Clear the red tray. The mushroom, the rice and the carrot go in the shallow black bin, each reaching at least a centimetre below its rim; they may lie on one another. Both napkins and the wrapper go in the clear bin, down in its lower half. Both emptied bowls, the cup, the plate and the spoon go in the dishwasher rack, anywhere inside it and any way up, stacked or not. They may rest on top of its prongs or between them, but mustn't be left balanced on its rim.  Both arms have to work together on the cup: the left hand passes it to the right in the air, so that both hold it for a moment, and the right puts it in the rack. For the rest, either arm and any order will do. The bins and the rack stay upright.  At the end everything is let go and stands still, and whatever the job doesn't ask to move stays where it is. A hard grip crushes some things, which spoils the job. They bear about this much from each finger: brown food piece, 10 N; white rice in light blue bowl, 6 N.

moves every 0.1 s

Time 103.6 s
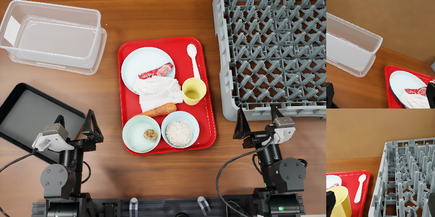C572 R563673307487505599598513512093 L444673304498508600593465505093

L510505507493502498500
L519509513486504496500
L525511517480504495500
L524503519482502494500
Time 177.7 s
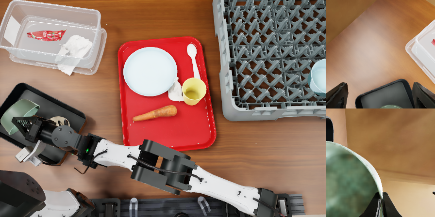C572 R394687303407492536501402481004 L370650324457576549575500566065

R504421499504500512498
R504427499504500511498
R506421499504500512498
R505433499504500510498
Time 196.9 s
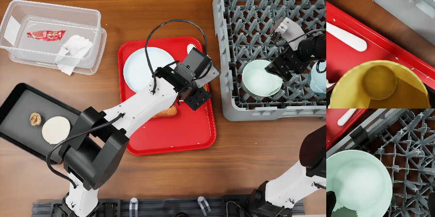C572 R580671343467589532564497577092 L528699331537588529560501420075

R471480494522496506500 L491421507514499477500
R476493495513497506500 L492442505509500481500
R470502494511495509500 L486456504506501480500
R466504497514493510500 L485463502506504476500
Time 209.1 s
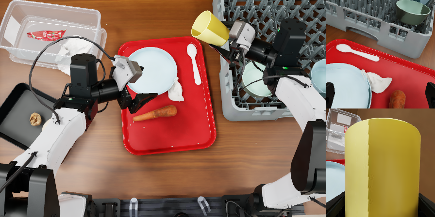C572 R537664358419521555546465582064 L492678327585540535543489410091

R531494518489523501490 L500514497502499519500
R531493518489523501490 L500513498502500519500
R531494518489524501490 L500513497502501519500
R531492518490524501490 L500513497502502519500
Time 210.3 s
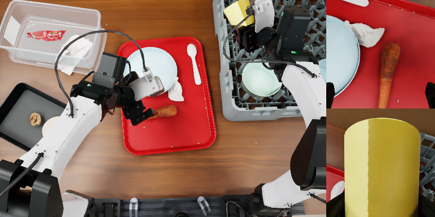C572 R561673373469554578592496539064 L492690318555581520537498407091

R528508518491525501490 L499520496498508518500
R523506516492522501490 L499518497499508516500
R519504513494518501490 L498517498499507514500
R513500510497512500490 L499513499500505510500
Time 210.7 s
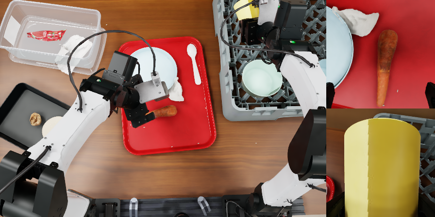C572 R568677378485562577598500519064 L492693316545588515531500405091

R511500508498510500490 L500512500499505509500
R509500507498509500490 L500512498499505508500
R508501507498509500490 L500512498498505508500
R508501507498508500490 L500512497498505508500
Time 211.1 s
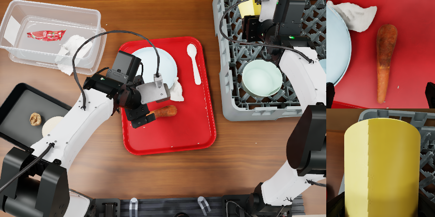C572 R570678379492565576600501510064 L491695315540591513529501404091

R508500507498508500490 L501512498498505508500
R508500507498508500490 L501512498498506508500
R507499506499506499490 L501511498499505507500
R504498504500504499490 L501510499499504506500
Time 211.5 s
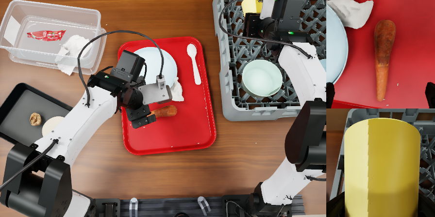C572 R573679381498567574600501503064 L491696315537592511526501404091

R502497503 L501508499499503504500
R500497503 L501508500499503504500
R500497503 L501508499499503503500
R500497502 L501508499499503503500
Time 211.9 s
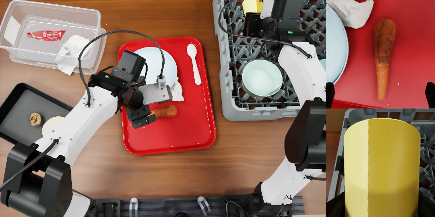C572 R573679381499568574600500501064 L491696315536593511526501403091

R500497502 L501508499499503503500
R500497502 L501508499499503503500
R500497502 L501508499499503503500
R500497502 L501507499499502503500
R499497502 L501504499
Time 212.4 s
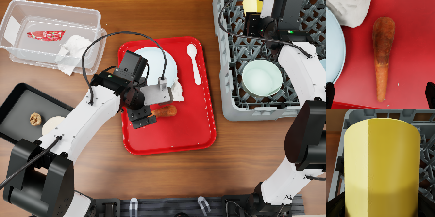C572 R573679381499567574600500501064 L492698315534593509524501403091

R499498501
hold
hold
hold
R500509502 L500501500500500500464
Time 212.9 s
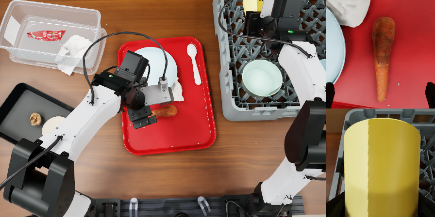C572 R573679381499567574600500501064 L492698315534594509524501403082

R501518504 L500501500500500500464
R501524504 L508513500500502500482
R501528500 L516526501500504500500
R501529496 L520534500499505501500
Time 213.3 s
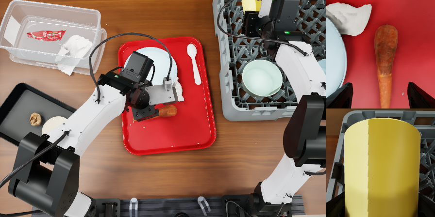C572 R573682384499565576600500501064 L496701317535593510521503402056

R501527494497500500490 L511530495497504501500
R501526493497500500490 L506528493497501501500
R501524493497500500490 L503526494
R501523493497500500490 L503527492497500501500
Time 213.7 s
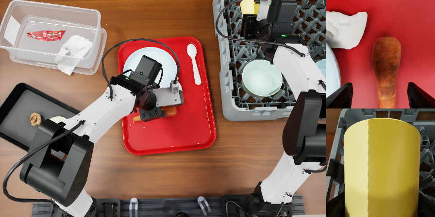C572 R573685384499565576600500501064 L500707318536593510518504402056

R501522493497500500490 L501526491496499502500
R501521492497500500490 L500522492497499502500
R501520492497499500490 L499519492497498501500
R501519493497499500490 L498518492497498501500
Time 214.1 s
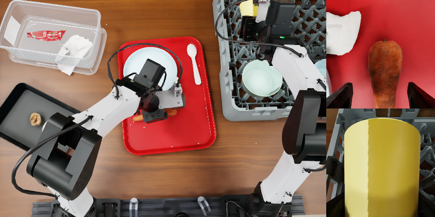C572 R573687384499565576600500501064 L502712318535593509516504401056

R501519493497500500490 L498517492497498501500
R501519493497500501490 L499517492497498501500
R501519492497500500490 L499517492497498501500
R501518492 L497515492496498501500
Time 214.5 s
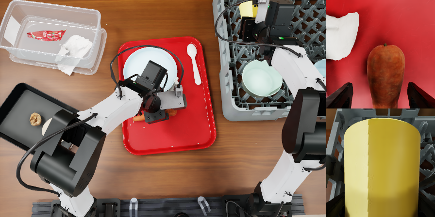C572 R573688385499565576600500501064 L503715318535593509517504401056

R501516492497500500490 L496512491496498501500
R501515493 L496510492497498501500
R501515493 L496508492497498501500
R501515493 L496508492497498501500
R501514493 L496508492497499501500
R501514493 L496508492497499501500
R501514493 L496508492497499501500
R501514493 L496508492497498501500
R501514493 L496508492497498501500
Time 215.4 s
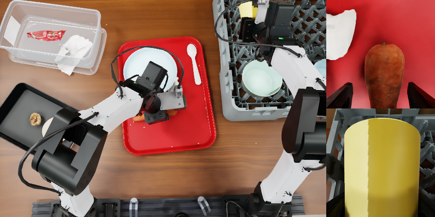C572 R573689384499565576600500501064 L502716317535593509517503401056

R501514493 L496508493
R501512494 L496507494
R501507496 L497507494
R501503498 L497507494
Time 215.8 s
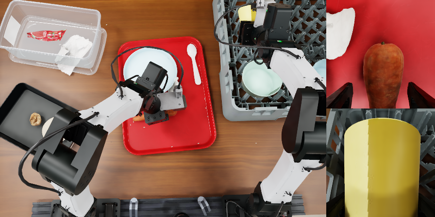C572 R573692383499567575600500501064 L502716317535593508517502402056

R501502499 L497507494
R501502498 L497506494
R501502498 L497506494
R501502499 L497506494
R501502499 L497506494
R501502498 L497506494
R501502499 L498504496
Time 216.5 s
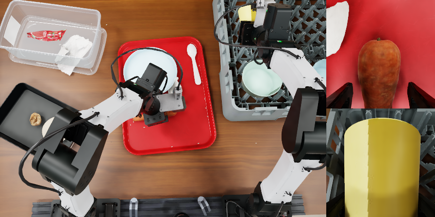C572 R573692383499567575600500501064 L502717316534594507518501402056

R501502498 L499502498
R501502498
R501502498
R501502498
R501502498499499500519 L500501500500500500460
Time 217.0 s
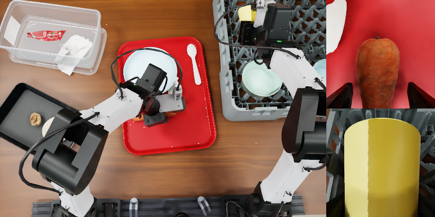C572 R573692383499567575600500501064 L502718316534594507518500402056

R501502498499499500519 L500501500500500500460
R500501499500499501513 L500501500500500500465
L500501500500500500468
L500501499500500500468
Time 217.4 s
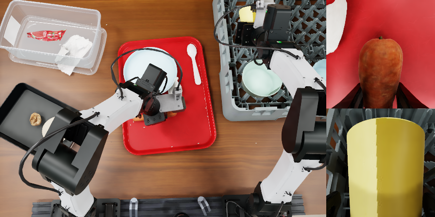C572 R573693383499567574600500501082 L502718316534594507518501402033

L500501500500500500468
hold
L500500499
L500500499
L500500500
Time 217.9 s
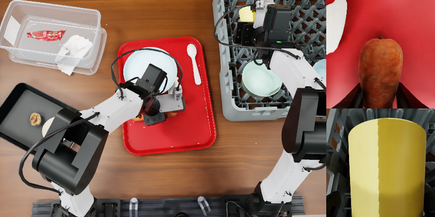C572 R573692383498567574600500502082 L502718316534594507518501402033

L500500500
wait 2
R501480500504501499500 L501489503503501498490
R502461500508501499500 L503478506506500496490
R501442499512501499500 L505457510512500493490
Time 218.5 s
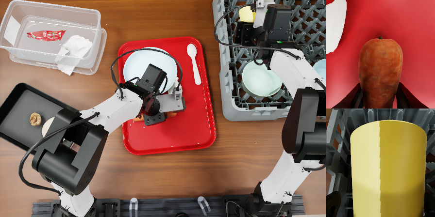C572 R572690383498566575600501502082 L502717316534594508518501402033

R501425497515500499500 L508437513517500490490
R490431489512497497500 L500431515519498489490
R479447482507494496500 L489438512516495491490
R474466479502493495500 L482453508512494494490
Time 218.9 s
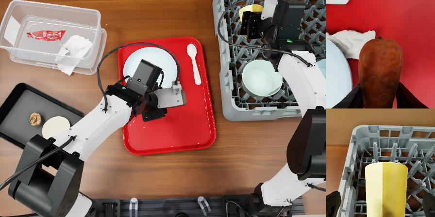C572 R571673380497557582600499504082 L502700319543587523520516403033

R465483477497491494500 L469469507507490496490
R462492476495490492500 L459479506504487498490
R461495474494489491500 L452485504502485499490
R474492482497493493500 L467486504502489499490
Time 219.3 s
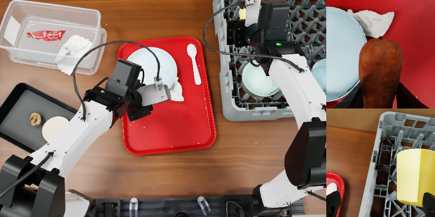C572 R558674373491565576598494517082 L490696320540586530532518407033

R476491483498493493500 L467487503502490499490
R475494481496493492500 L463490503501489500490
R467497477495490491500 L454491503501486500490
R475492484498493493500 L467489503502490499490
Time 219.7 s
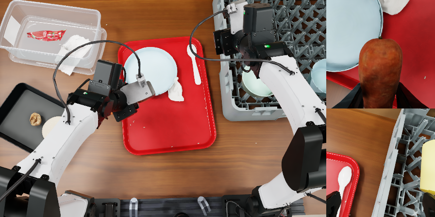C572 R550677368488571570596491526082 L480696320536587533542516411033

R477491484499493492500 L467490502502490499490
R476492482498492491500 L463492501501489500490
R469494479497490490500 L455493501500487500490
R477490486499493493500 L469492502501491500490
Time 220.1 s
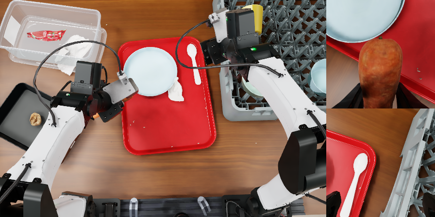C572 R542681362487577563592486536082 L468696321531588535554514417033

R478489488500493493500 L469492502502492500490
R477490487499492492500 L464493501501491500490
R469492484498490491500 L455494500500488500490
R476487491501492493500 L469492500502493499490
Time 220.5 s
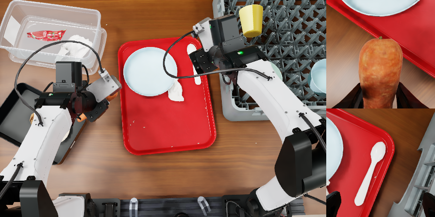C572 R533684354486582555586482547082 L455697321525590536565512425033

R476488494501493493500 L470492500502493499490
R475493492499492491500 L467493500501492499490
R468496489498490490500 L458494500500489499490
R476496494500492492500 L471493502501493499490
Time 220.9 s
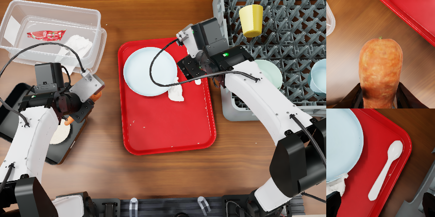C572 R524685349487585550580479557082 L444698320520591537574511433033

R477497494500493492500 L471493504501494499490
R476497492499492491500 L466494505501492499490
R468499488498490490500 L457493507501489499490
R475497493500492492500 L469489509503493499490
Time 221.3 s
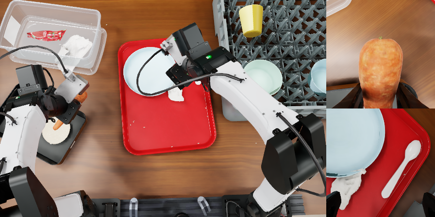C572 R517688344489589545572476565082 L433700319516592536581508442033

R476497494500492492500 L468489509503493499490
R476498492500491491500 L464489509502492499490
R469500489499489490500 L455491509501489499490
R476498492500492492500 L468490509502493499490
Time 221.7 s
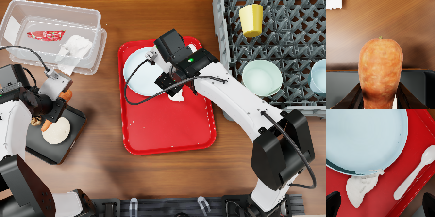C572 R509691339492592539562474574082 L422701320513593535587506452033

R476497494501492492500 L467490508503493499490
R475497492501491491500 L463490507502492499490
R469499489500489490500 L454490507502489499490
R476499492501491493500 L466490507502492500490
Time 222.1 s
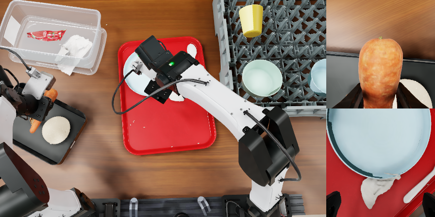C572 R501693335496593535552472581082 L411702320510593534592504462033

R476499493501491493500 L466490507502492500490
R475498492501491491500 L461491507502491500490
R470500489500489490500 L454492507502488500490
R475499492501491493500 L464491505502490500490
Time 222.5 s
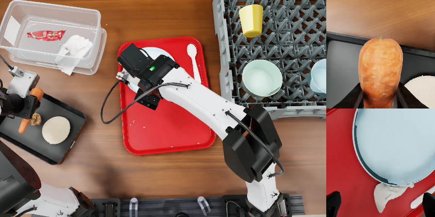C572 R494696330500595532541471586082 L400703321508594534596503471033

R480498495502492494500 L470490505502492500490
R484496497502494494500 L471490505502492500490
R483496496502494494500 L470491504502492500490
R483496495502494495500 L474491503501493500490
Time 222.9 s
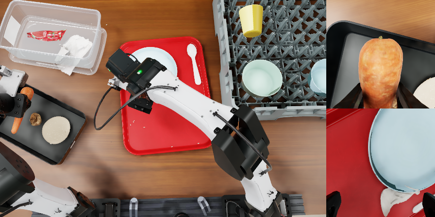C572 R490697328503595530534470589082 L393703321507594534598501478033

R486496497503495496500 L477490504501494500490
R488495498503495496500 L480490504502495501490
R490495499503496496500 L480490503502495501490
R490495499502496496500 L481490503502495501490
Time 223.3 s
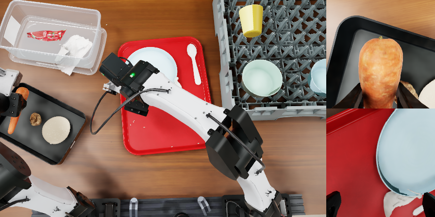C572 R487698327505595530530470591082 L390704321506594533598500482033

R490495498502496497500 L480490503502495501490
R489495498502496497500 L481491503502495501490
R491494499503497497500 L484491502502496501490
R493494500503498498500 L487490502502497501490
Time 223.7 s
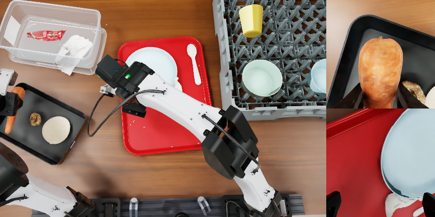C572 R485699326506595530527470591082 L387704321506594533599500484033

R495494501503499498500 L489490502502498502490
R496494502503499498500 L489489503502498502490
R496494502503499499500 L490490502502498502490
R496494501503499499500 L490490502502498502490
R496494501502499499500 L490490502502498502490
R496494501502499499500 L490490502502498502490
R496494501503499499500 L490490502502498502490
R495494501503499499500 L490490502502498502490
R496494501502499499500 L490490502502498502490
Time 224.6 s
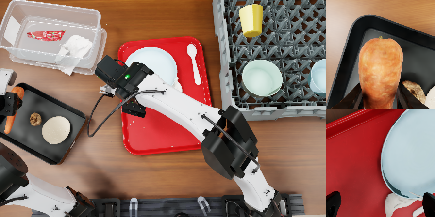C572 R485699326506595530527469591082 L387703321506594533599499485033

R496494501502499499500 L491491502
R495494501503499499500 L494494501
R495494501503499499500 L497496500
R496494501502499499500 L499497500
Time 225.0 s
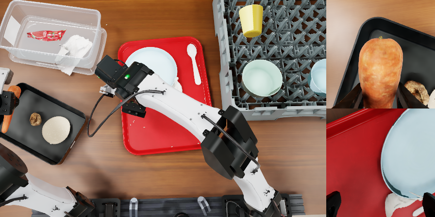C572 R485699326506595530527469591082 L385702322504594534599501486033

R496494501502499499500 L498497500
R495494501503499499500 L498497500
R495494501503499499500 L498497501
R496494501502499499500 L499497501
R496494501502499499500 L499497500
R495494501502499499500 L499497500
R495494501503499499500 L499497500
R495494501503499499500 L499497500
R496494501502499499500 L499497500
R496494501502499499500 L499497500
R496494501502499499460 L500505501
R495494501503499499460 L501512503
R496494501503499499471 L502520503
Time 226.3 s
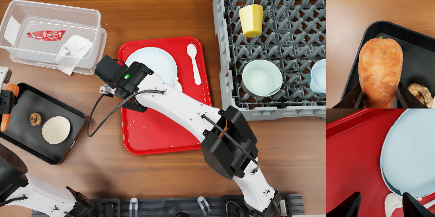C572 R485698326506595530527469591041 L383702323502593537599503487033

R496495501502499499490 L507529499
R496510505502498499495 L511534495497501496490
R495523509 L511532494496501496490
R497534510501498498500 L510527496497501497490
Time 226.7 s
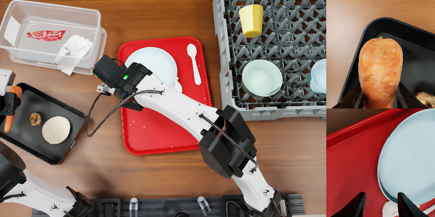C572 R482701328503594533526467591034 L383708323502593536599503487033

R504532504499499496500 L510521497498501498490
R507530503499499496500 L510520496498501498490
R507524505 L509519495497501497490
R508522507 L509519495497501497490
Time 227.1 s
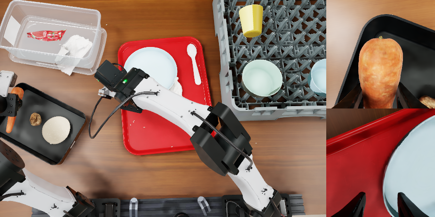C572 R482708329503594533525467591034 L383710323502593536599503487033

R509523506499500496500 L509519495497501497490
R509521505499500496500 L509517496498501498490
R508518504499500497500 L509516495498501498490
R508515504 L509516495498501498490
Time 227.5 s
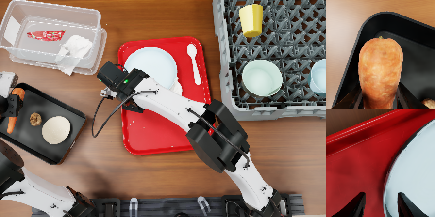C572 R482713330504594533524467591034 L383712324502593537599503487033

R508515504 L509516495497501498490
R508516503 L510517495497501497490
R507516502 L509516495497501497490
R507513501 L509515495498501498490
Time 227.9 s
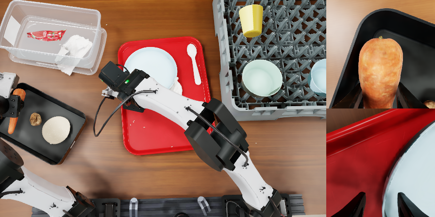C572 R483716331504594533524467591034 L383713324502593536599503488033

R507510501 L509513496
R506507501 L509512495498501498490
R506507501 L509511495498501498490
R506507501 L509511495498501498490
R506507501 L509511495498501498490
R506507501 L509511496498501498490
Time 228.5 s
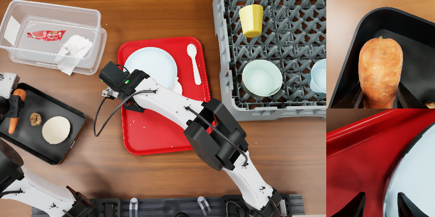C572 R483716331504594533524467591034 L383714323502593536599503488033

R506507501 L509511496498501498490
R506506500 L507509496
R504504500 L507508497
R502502500 L507508497
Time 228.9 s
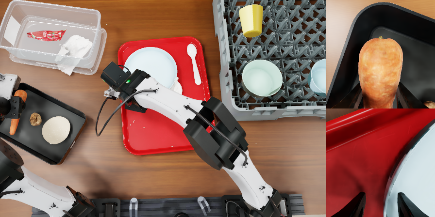C572 R484718331506595532524468592034 L384715323502593536599502487033

L506507498
L506507498
L506507498
L506507498
L506507498
L506507498
L505506498
